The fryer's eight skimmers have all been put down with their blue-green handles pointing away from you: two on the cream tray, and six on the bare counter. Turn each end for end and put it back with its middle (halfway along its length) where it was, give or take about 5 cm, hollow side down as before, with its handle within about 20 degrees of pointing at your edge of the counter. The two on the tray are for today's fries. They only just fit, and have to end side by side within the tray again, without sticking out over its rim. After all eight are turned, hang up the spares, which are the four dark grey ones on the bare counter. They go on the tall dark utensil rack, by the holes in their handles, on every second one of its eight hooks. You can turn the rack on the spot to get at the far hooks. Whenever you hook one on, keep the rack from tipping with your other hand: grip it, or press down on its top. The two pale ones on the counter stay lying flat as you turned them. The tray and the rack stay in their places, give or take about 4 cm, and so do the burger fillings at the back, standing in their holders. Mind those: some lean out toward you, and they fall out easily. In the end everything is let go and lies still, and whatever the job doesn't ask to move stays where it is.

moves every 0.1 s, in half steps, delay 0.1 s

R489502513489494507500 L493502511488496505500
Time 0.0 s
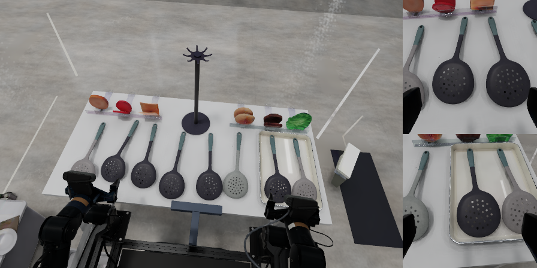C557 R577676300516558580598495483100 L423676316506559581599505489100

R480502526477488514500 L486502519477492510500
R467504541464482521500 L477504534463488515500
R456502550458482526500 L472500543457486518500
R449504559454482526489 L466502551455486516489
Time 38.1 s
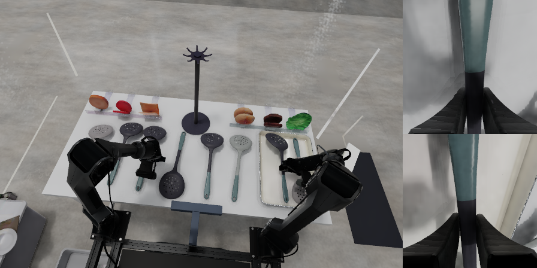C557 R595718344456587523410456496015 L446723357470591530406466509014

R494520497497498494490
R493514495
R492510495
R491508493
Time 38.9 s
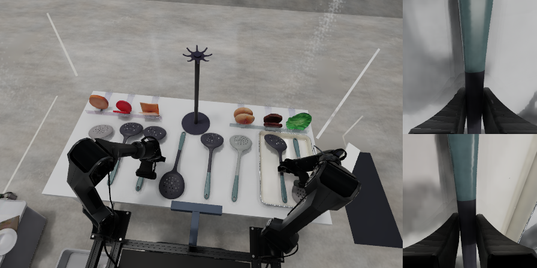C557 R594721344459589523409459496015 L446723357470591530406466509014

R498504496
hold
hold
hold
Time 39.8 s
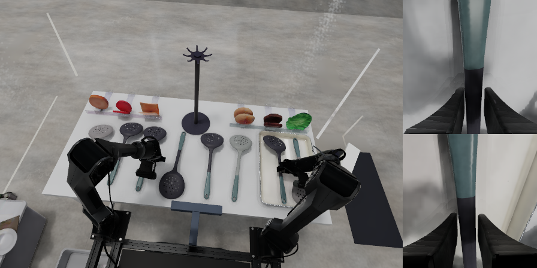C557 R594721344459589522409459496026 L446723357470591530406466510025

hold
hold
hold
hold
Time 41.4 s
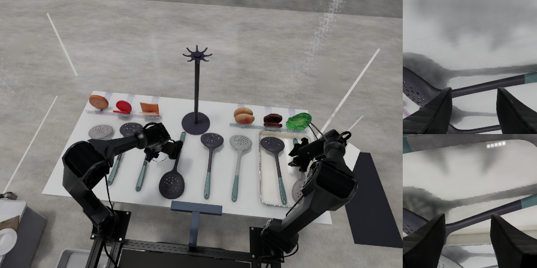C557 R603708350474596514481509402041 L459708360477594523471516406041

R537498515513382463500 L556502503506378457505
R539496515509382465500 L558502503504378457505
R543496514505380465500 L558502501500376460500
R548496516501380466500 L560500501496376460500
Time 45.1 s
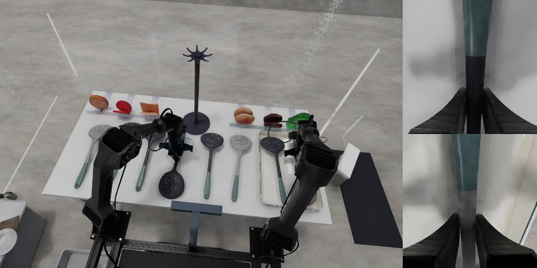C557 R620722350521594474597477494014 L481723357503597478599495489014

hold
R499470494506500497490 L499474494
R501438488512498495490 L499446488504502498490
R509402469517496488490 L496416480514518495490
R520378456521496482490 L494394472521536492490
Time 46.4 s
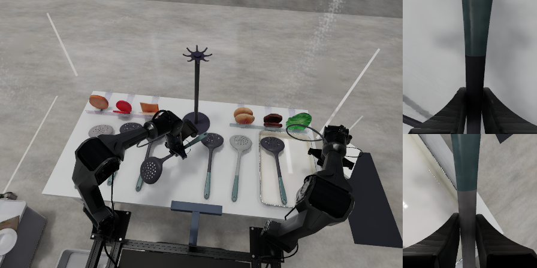C557 R628690331533594492570470436014 L482702354501600502551501414014

R490506495546606524490 L504482482513606513490
R490508495542606524490 L504486482513606515490
R490512497537608527490 L502490480511606515490
R490516497533610527490 L500494480510606517490
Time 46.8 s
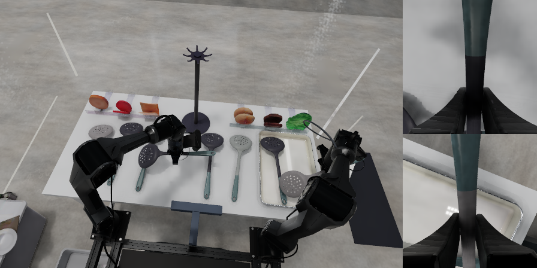C557 R627692329519598498522494403014 L483701352497600507494507400014

R488524497527610532490 L498498480508606519490
R486530499521610536490 L496500482508606521490
R482532504517608539490 L493504485506606524490
R479532508514608543490 L491506487504604524490
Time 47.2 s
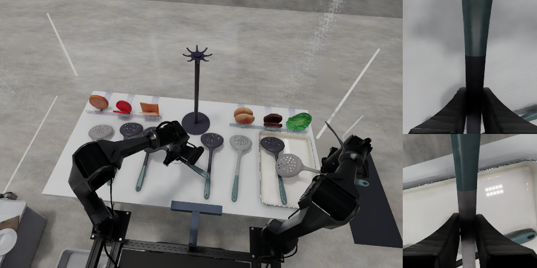C557 R625696329504600505461506408014 L483702349494599512440506420014

R476532518512606545490 L489512491504604526490
R476532526510606547490 L489516493504604526490
R475534534509604551490 L490538501504598524490
R476534542507602554490 L491558507502592522490
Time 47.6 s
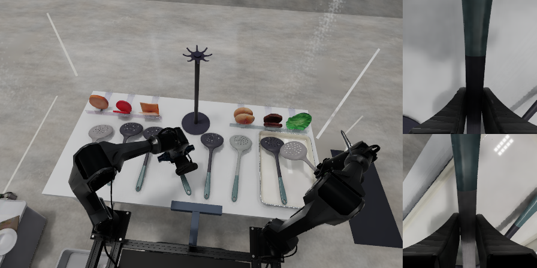C557 R623701332487598514415496447014 L481706348490598517406496466014

R480544548504590548490 L493570513501564514490
R486552551502578542490 L495576512501540506490
R494554545500552528490 L497566512500518498490
R497552536500534518490 L495556510502508496490
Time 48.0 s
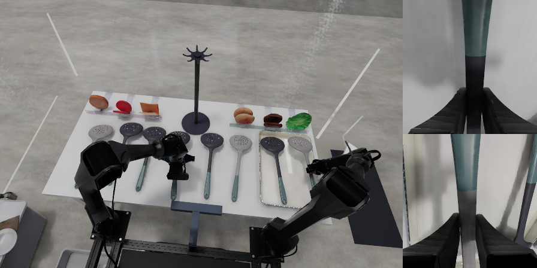C557 R620709339472593523404473492014 L481717349491598520400491500014

R500532522503516510490 L495532507
R497514514502508504490 L496514504
R497502508 L496502502
R497498506 L494502501
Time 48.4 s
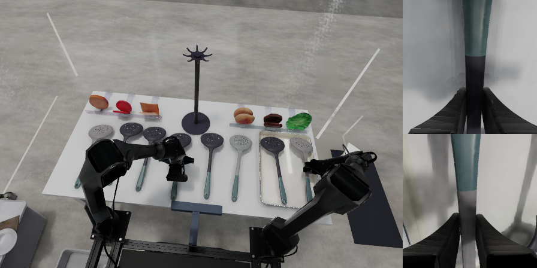C557 R620715341470592526405468503014 L481722350495598521400494503014

R497498506 L494500499
R497498506 L492500499
R496498504 L492500499
R498498502 L496502498
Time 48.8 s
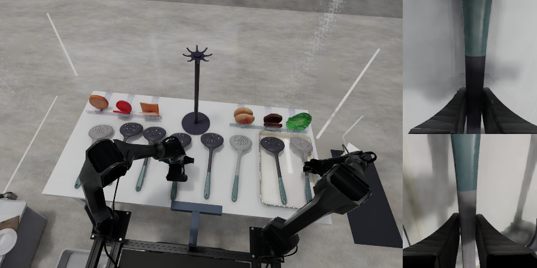C557 R620715342470592526405468504014 L481722350495598521400494503014

L496502498
hold
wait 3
R500508504500498496490
R501516506499498494490
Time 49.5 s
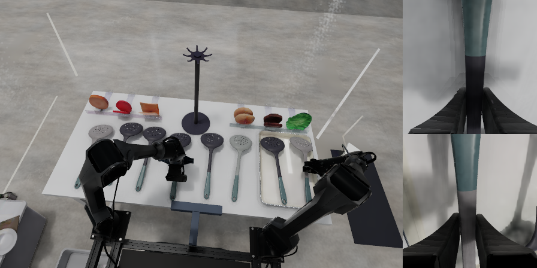C557 R620715342470591527406467504014 L481722350494598521400493504014

R501526506499498492490
R502532504499498490490
R500532502497500490490
R500530500497500492490
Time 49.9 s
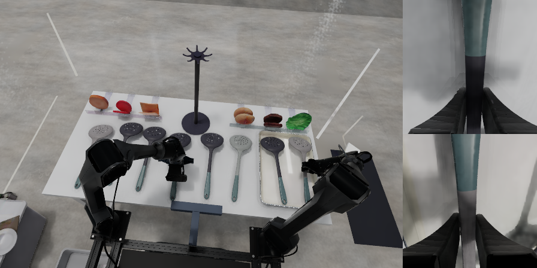C557 R620718343474593527404472503014 L481722350494598521400493503014

R502520500497500494490
R502514498
R502508498
R500508496
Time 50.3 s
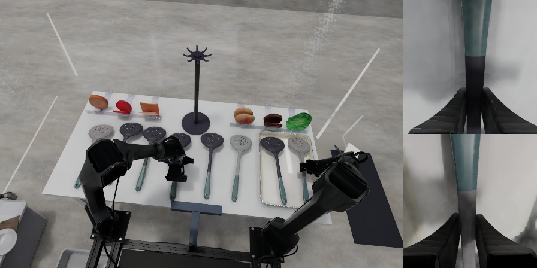C557 R620721344477593527403475504014 L481722350494598521400493503014

R500508496
R500506496
R500504496
R500504498
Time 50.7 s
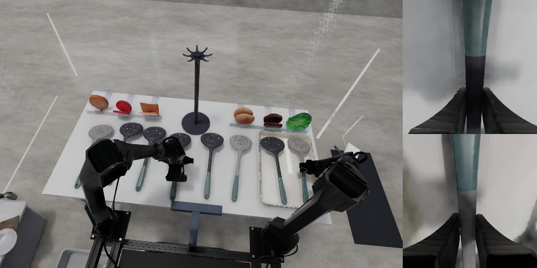C557 R620721344477593527403475504014 L481722350494598521400493503014

R502502498
hold
hold
hold
hold
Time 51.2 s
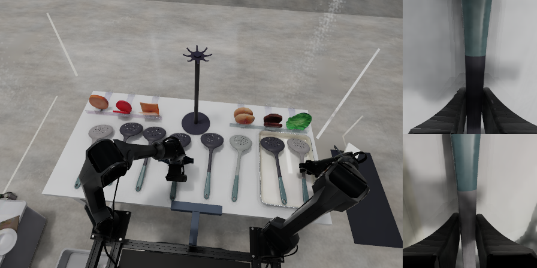C557 R619721343477594526403475503014 L481722350494598521400493503014

R500500500500500500522 L500500500500500500523
R500500500500500500522 L500500500498500500523
R500500500500500500518 L500500500498500500518
hold
hold
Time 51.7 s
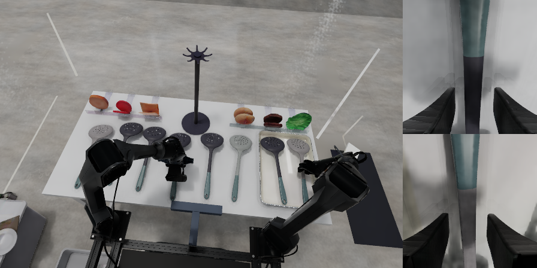C557 R619721343477594526403475503035 L480722350493598521400493503035

L504498502
L504498502
R509462511505486488500 L504462496502498500500
R518424521510474475500 L505426490504498500500
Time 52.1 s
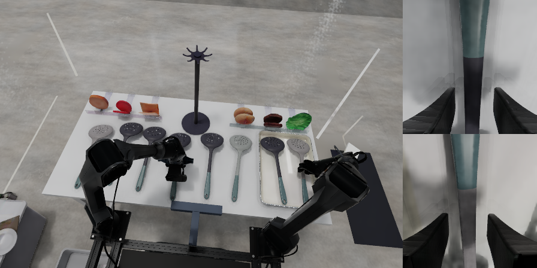C557 R620721343477594526403475503035 L480722350493598520400492503035

R527414554514452449500 L502402456506496497507
R529418580518436428500 L501396424503498494507
R525434606521426416500 L498446392499500492508
R525438624524424412500 L491498376495502494505
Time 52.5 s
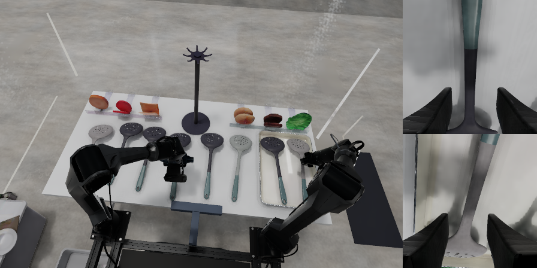C557 R622711351494596528403501476035 L481709343494597522400493502042

R516432637528424411500 L492532382495504492500
R505424642530422411500 L501540398499504486500
R487414646534420413500 L511524439501502484500
R471410649537420414500 L513508471503500488500
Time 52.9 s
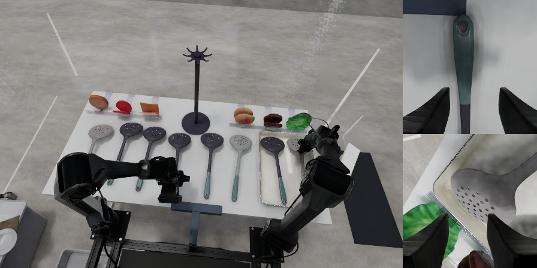C557 R623703372522587544433546442035 L478713325495598519400494504045

R451406647539418416500 L511496493503500492500
R433406646539418418500 L508494497503500494500
R412406636539418420500 L508494497503502494500
R395404630541416422500 L508496497503502494500
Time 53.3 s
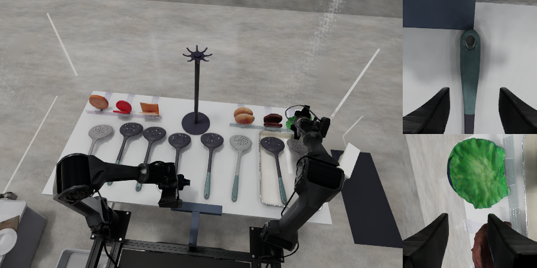C557 R614691395528564572490576436035 L479714323498598519400497503045

R375404613543416424500 L504496500
R360404603546416426500
R345408582548416430500
R335412567550414431500
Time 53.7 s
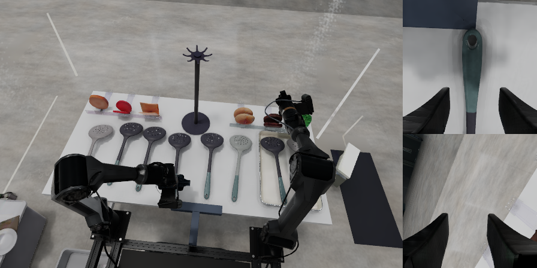C557 R595679413509538592547580463035 L479713323500598521400499504045

R327420543553414435500
R322424528553414437500
R317434502553414441500
R318440484555414445500
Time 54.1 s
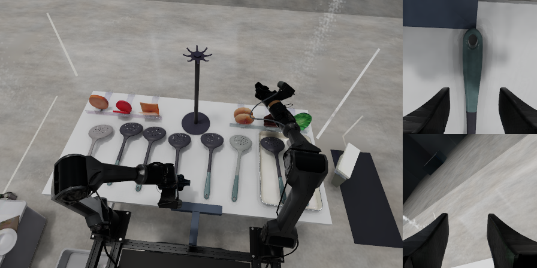C557 R568668421472516595578562512035 L479713323500598521400499504045

R322452461556412449500
R327460447558412453500
R335474432556414457500
R345482425553416463500
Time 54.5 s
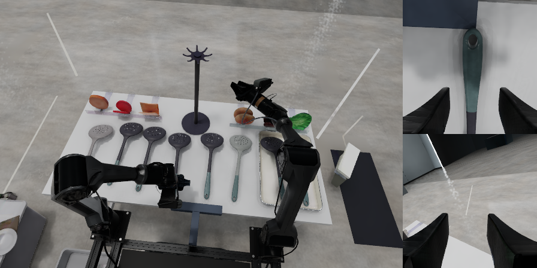C557 R539663416433504574571529564035 L479713323500598521400499504045

R362490438544428474500
R375494453537438483500
R421494473523462492500
R462494483512480497500
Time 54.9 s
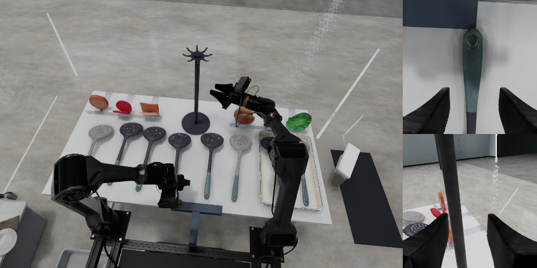C557 R516662408410502543543503590035 L479713323500598521400499504045

R489490493506492499500
R502488498
R502488500
R502488500
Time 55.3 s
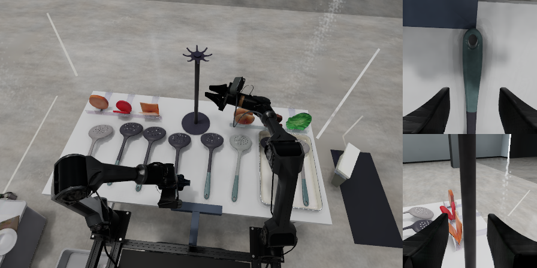C557 R513663406407503537537500593035 L479713323500598521400499504045

R502490500
R502494500
R504496500
R502498502
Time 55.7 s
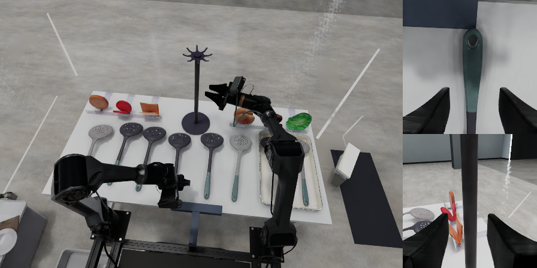C557 R513662406407502537537499593035 L479713323500598521400499504045

hold
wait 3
L503522506
L505544514
L506558518
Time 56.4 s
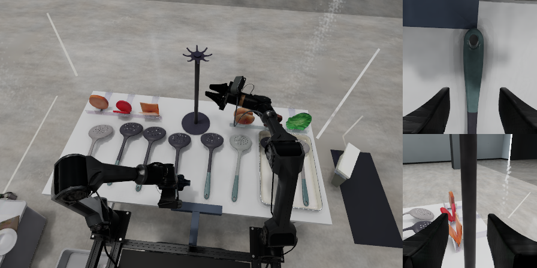C557 R513661406407502537537499593035 L480714323501598521400500505045

L501562516
L499554512
L497548508498500502500
L497534506498500502490
